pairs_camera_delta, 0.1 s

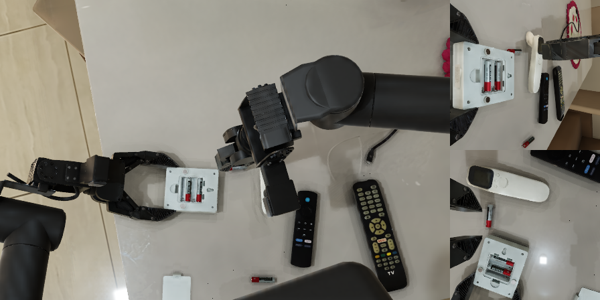R 15 22 1010, -16 24 96, -95 24 -22, 34. L -93 76 1069, 90 14 40, -5 97 -22, 82. Camera 1074, 0 -22 -98

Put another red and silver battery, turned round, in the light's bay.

R: position x=+2 y=-3 z=+4 rotation rx=+3.6 ry=-5.0 rz=-18.9 grip=+1 | L: position x=+0 y=+0 z=+0 rotation rx=+0.0 ry=+0.0 rz=+0.1 grip=-41
